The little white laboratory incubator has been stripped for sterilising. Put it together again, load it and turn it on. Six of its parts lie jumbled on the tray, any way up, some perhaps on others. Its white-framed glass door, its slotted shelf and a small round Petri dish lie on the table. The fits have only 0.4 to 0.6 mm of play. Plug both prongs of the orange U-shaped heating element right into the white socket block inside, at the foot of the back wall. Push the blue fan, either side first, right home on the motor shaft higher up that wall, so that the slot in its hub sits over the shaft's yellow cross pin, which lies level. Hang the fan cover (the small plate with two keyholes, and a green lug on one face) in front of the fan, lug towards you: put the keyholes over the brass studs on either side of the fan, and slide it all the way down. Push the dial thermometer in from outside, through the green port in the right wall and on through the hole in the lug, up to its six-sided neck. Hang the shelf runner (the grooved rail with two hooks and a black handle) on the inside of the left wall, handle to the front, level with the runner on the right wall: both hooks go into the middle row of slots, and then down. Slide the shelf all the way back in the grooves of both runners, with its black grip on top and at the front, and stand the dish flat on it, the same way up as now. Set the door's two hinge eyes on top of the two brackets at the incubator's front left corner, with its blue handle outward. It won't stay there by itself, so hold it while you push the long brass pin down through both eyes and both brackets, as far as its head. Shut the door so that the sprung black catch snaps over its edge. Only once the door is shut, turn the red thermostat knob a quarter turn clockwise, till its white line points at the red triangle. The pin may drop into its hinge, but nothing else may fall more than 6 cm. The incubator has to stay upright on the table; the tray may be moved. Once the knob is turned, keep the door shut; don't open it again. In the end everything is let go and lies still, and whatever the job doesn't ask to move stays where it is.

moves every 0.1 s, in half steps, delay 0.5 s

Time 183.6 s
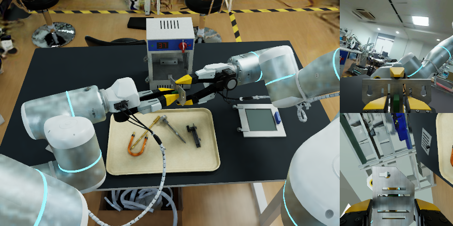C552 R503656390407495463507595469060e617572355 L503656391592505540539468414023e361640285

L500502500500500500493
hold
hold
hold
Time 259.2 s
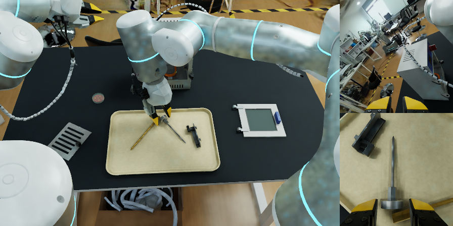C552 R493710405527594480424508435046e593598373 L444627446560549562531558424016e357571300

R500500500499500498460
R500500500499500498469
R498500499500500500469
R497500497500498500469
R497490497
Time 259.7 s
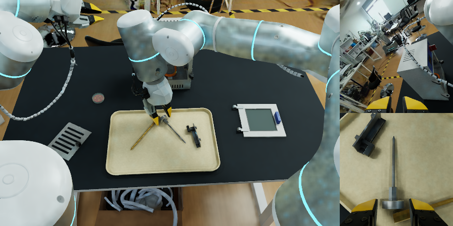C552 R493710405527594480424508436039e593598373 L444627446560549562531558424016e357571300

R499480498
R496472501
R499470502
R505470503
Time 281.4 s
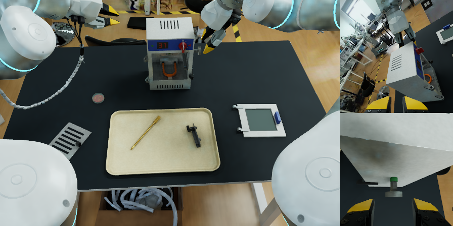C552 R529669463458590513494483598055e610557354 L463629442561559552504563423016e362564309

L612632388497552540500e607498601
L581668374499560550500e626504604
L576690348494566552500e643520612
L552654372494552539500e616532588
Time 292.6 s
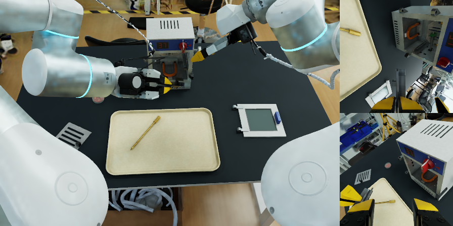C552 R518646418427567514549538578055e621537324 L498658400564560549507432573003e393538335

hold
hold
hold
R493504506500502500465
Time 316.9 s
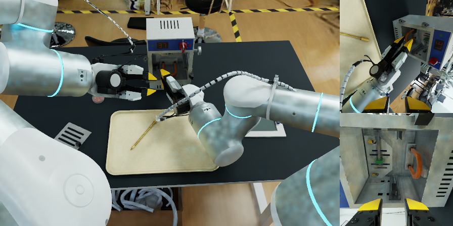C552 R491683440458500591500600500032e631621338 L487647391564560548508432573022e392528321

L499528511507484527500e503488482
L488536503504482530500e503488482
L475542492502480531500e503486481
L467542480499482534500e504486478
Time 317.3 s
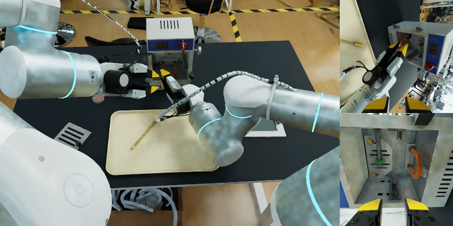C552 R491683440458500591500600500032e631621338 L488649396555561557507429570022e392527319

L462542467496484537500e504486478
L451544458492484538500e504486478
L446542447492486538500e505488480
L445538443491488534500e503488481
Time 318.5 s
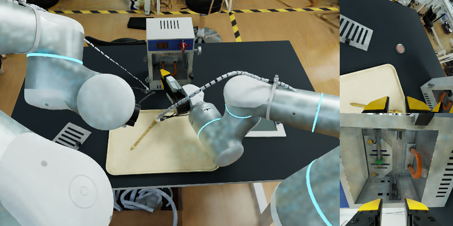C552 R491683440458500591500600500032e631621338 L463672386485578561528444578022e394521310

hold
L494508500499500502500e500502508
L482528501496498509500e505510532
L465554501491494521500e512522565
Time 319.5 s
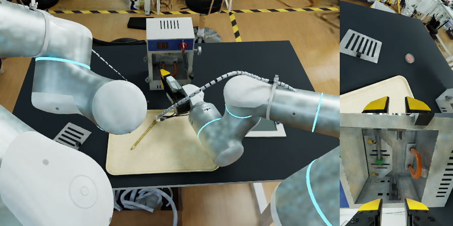C552 R491683440458500591500600500032e631621338 L454679383469577556533454582022e396523317

L468564461482502540500e565590607
L477550463485504535500e560582587
L490536470487504527500e549568565
L499526480492504515500e534544540
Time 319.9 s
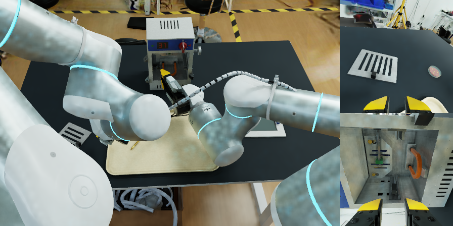C552 R491683440458500591500600500032e631621338 L439694381443569544539475589022e403534339

L504516493497502505500e518522520
L503508497
hold
hold
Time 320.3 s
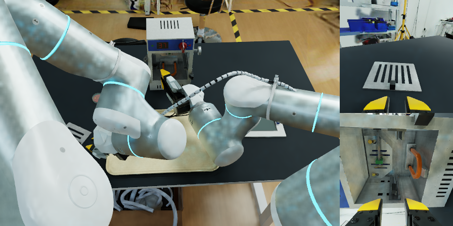C552 R491683440458500591500600500032e631621338 L430703375425554538543496590022e413548357

hold
L488502508500500500505
L478502512500500500505
L478500510
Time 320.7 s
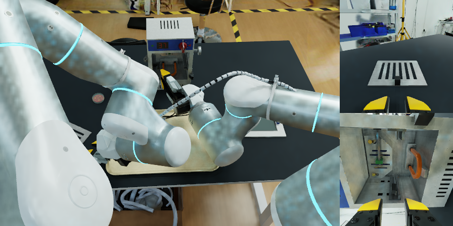C552 R491683440458500591500600500032e631621338 L430706373423552537544500590022e417553361

L480500510
L480502512
L478502512501498502500
L478502510
L482504509e486502496
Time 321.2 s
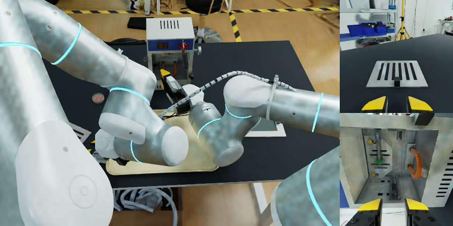C552 R491683440458500591500600500032e631621338 L428706374424552538544500590026e416552361

L484504509e486502494
L485502506
L487504506
L490504507
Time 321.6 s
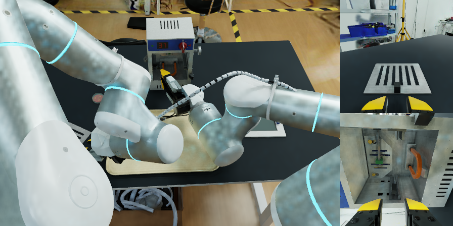C552 R491683440458500591500600500032e631621338 L425707376423552537544500590026e415551360

L490504507
L490504507
L489504505
L491504505
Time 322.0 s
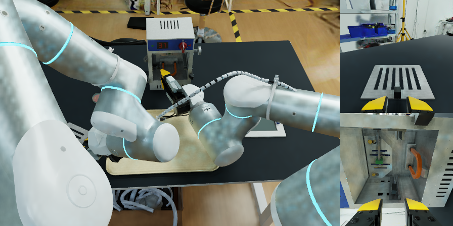C552 R491683440458500591500600500032e631621338 L422708377423552537544501590026e414551360

L491504505
L493504504
L491504505
L495504504
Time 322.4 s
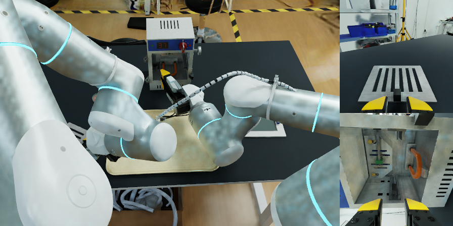C552 R491683440458500591500600500032e631621338 L421708378423552537544500590026e414551359

L493504504
L495504504
L493504504
L495504504
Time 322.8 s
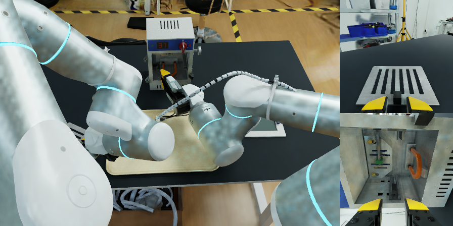C552 R491683440458500591500600500032e631621338 L419709379423552537543500590026e414551359

L495504504
L495506504
L494504502
hold
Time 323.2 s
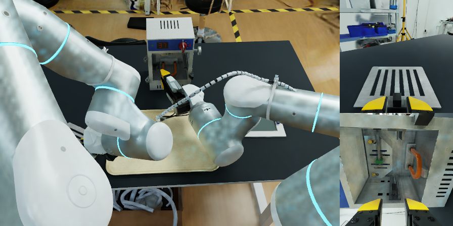C552 R491683440458500591500600500032e631621338 L418710379423552537543500590026e414551359

hold
hold
hold
L500502500500500500474
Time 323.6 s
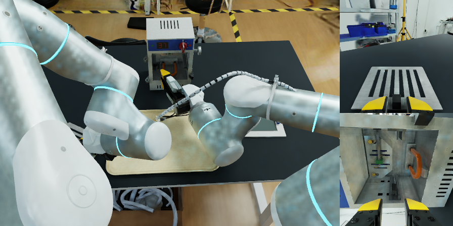C552 R491683440458500591500600500032e631621338 L417710380423552537543500590026e414551359

L500502500500500500474
L502502501500500500487
L502500501500500500489
L502502499500500500489
L502502499499500498489
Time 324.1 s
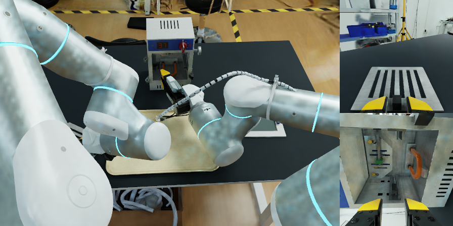C552 R491683440458500591500600500032e631621338 L417710380423552537543500590020e414551359

L502490499
L502480499
L502472499
L502468501
L502466501
L501468502
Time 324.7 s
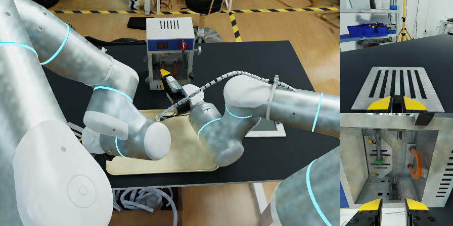C552 R491683440458500591500600500032e631621338 L417710380422551537543500590012e414551359

L500468500
L500466500
L500466500
L501468502
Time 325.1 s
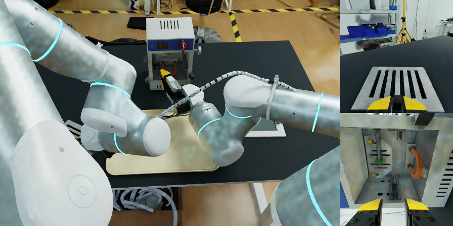C552 R491683440458500591500600500032e631621338 L417706380423552537543501590012e411548356

L501480502
L501490502
hold
hold
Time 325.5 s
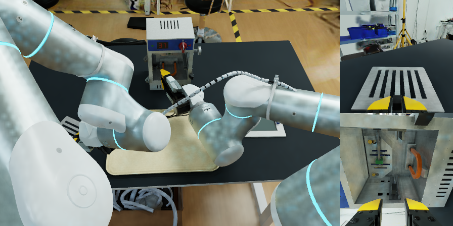C552 R491683440458500591500600500032e631621338 L417700380423552537543501590012e408544352

hold
hold
R517498495502502499500e509500487
R563492487506502498500e535484453
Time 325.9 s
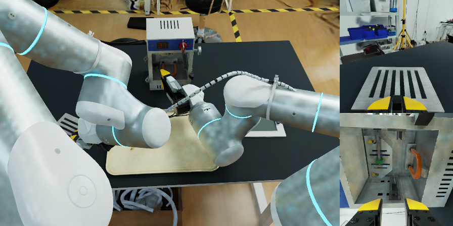C552 R491683440458500591500600500032e632621337 L417697380423552537543500590012e407542349

R623478472511504495500e564460410
R672458463516506489500e583434371
R686432451519506486500e581414345
R681408448522506483500e566404334
R653398447524506483500e545404342
R616406453521504486500e524418369
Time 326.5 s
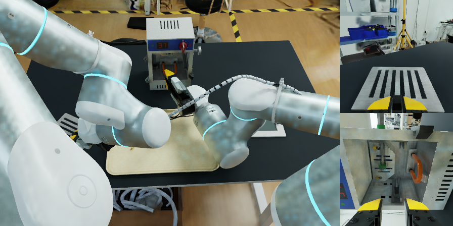C552 R498682438459497591501600504032e636618331 L417697380423552537543500590012e407541349

R566436467512502490500e510448416
R527470486505502495500e504478462
R503490497
hold
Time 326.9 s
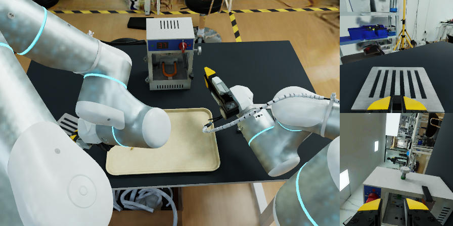C552 R533668429460488591512598518032e649603305 L417697380423552537543500590012e407541349

hold
hold
L520500513500508500490e505502505
L577500547496530495490e513504511
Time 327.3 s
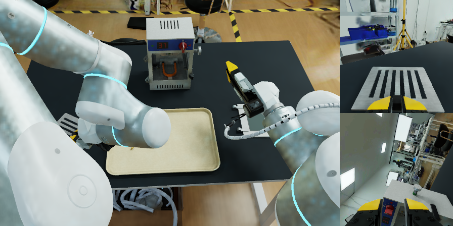C552 R545658424461484591518595525032e652593289 L417697380423552537543500590012e407541349

L658496585493558491490e522506519
L730482602495580489490e530508525
L779464599499594490490e537510527
L795444576504596493490e539508527
L779432547507590496490e536508525
L733432523510572497490e529508521
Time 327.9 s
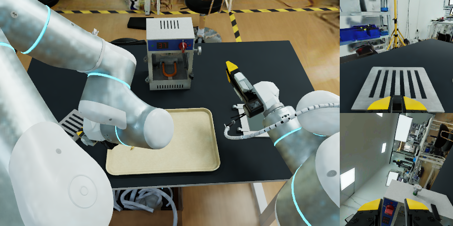C552 R545658424461484591518595525032e652593289 L422696384426553542551502586012e408541350

L649452506508544498490e519506516
L570478497504520499490e510504507
L522496496502506499490
L506502498
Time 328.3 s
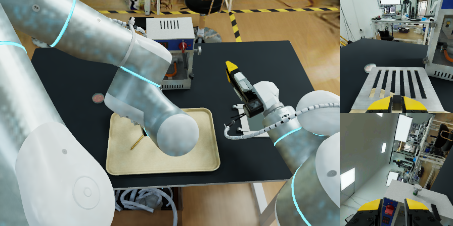C552 R545658424461484591518595525032e652593289 L476688405471556578594502534012e414543355

L504502499
hold
hold
hold
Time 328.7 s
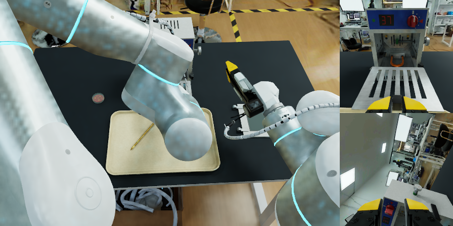C552 R545658424461484591518595525032e652593289 L501680407493552585600501507012e418544357

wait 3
L499508534e503504503
L492520598500496500490e511510511
L475522625502492501490e516512512
L475512588502492501490e510508507
L484506531
L495504504
L496502499
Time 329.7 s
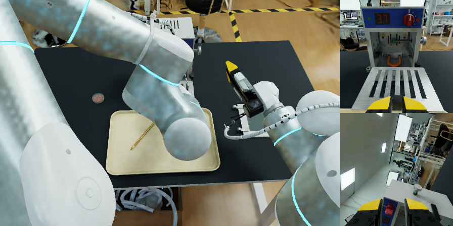C552 R545658424461484591518595525032e652593289 L502681407496552585600500505012e418544357

L496502501
hold
hold
hold
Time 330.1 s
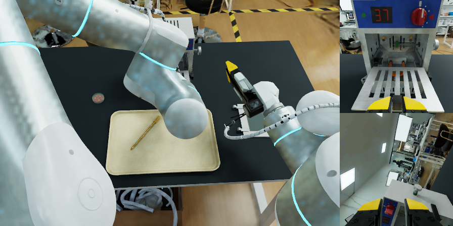C552 R545658424461484591518595525032e652593289 L500683423493552585600500508012e420545359

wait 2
L499500502
L500500506
L500500506
L500500506e485516504
L500502506e483518505
L500502506
L498502507
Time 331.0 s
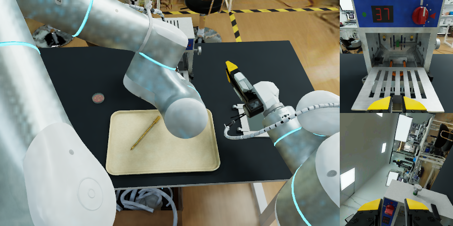C552 R545658424461484591518595525032e652593289 L499684423492552585600501508012e420545359

L500500508
L502498508
L502498506
L503498503
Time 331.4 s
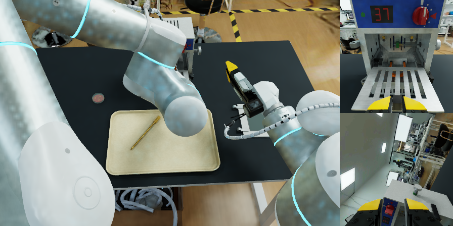C552 R545658424461484591518595525032e652593289 L499684425492552585600501509012e418547359

hold
L502500501
L502500501
L501498504
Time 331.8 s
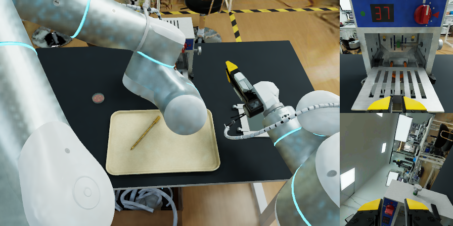C552 R545658424461484591518595525032e652593289 L499684426492552585600501509012e418547359

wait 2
L499500502
L499500504
L499500504
L499500504
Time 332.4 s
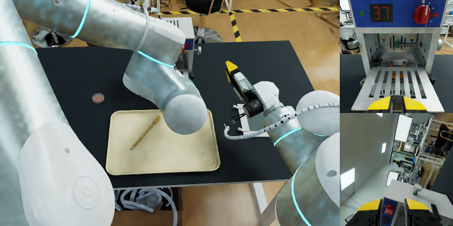C552 R545658424461484591518595525032e652593289 L499684426492552585600501508012e418548359

hold
L501500502
L501500502
L499500502
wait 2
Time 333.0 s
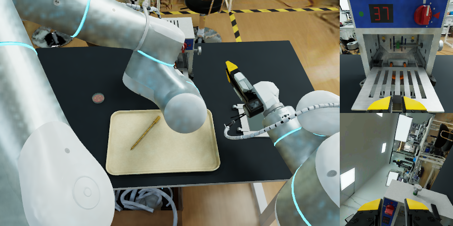C552 R545658424461484591518595525032e652593289 L499684427492552585600501509012e418548359

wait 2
L501500504
L501500504
L500502506
L501502504
L499502504
L499502504
L500502506
L500502506
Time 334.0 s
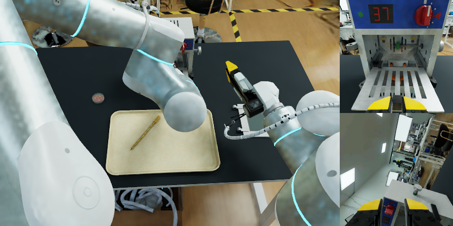C552 R545658424461484591518595525032e652593289 L499684428492552585600501509012e418548359

L500502506
L500502506
L500502506
L500502506
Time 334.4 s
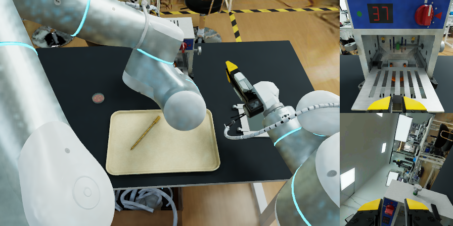C552 R545658424461484591518595525032e652593289 L499684429492552585600500509012e418548359

L500502506
L500502506
L500502506
L500502506
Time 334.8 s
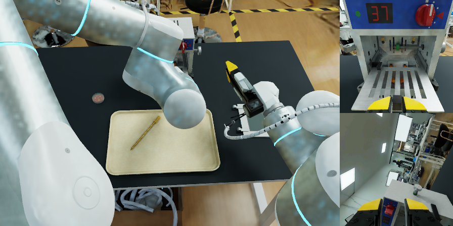C552 R545658424461484591518595525032e652593289 L499684430492552585600500509012e418548360

L501502504
hold
hold
hold
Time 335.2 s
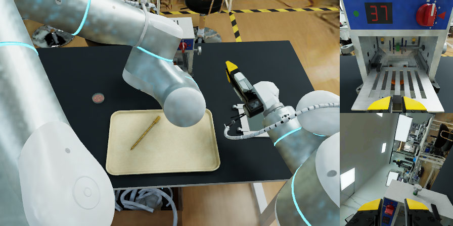C552 R545658424461484591518595525032e652593289 L499684432492552585600500509012e418548360

L499502504
L499500511
L500500515
L500500515
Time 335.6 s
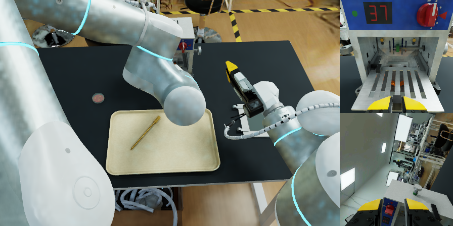C552 R545658424461484591518595525032e652593289 L499684433492552585600501509012e418548360

L499502513
L497500513
L498500515
L498500515
L498502515
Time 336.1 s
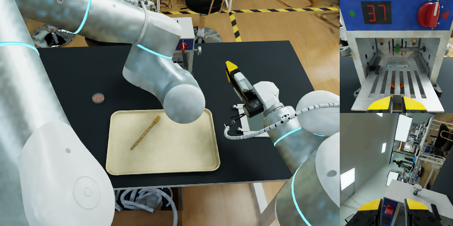C552 R545658424461484591518595525032e652593289 L499684434492552585600501508012e419548360

L498502515
L498500515
L498500515
L497500513
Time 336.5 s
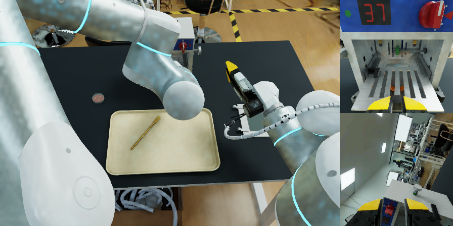C552 R545658424461484591518595525032e652593289 L498684437493552585600501508012e419549360

L497502513
L498502515
L498502515
L498500509
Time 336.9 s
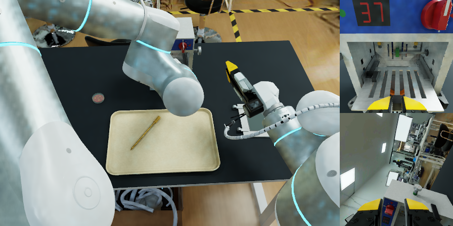C552 R545658424461484591518595525032e652593289 L498684440493552585600501508012e419549361

L498500507
L498500509
L499500511
L498502509
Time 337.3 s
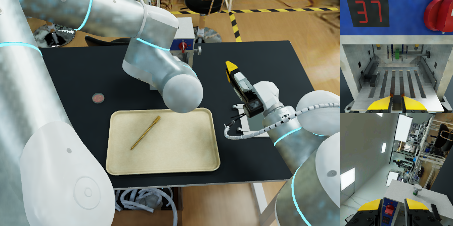C552 R545658424461484591518595525032e652593289 L498684443493552585600501508012e419550361

L498502509
L498502509
L500500506
L499500504
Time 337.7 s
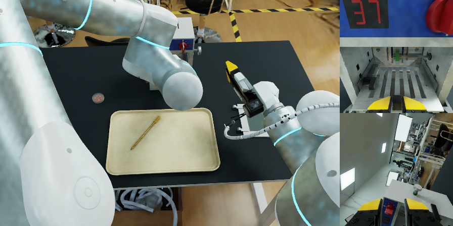C552 R545658424461484591518595525032e652593289 L498684444493552585600501508012e420550361

L500500506
L498500509
L498502507
L500502506
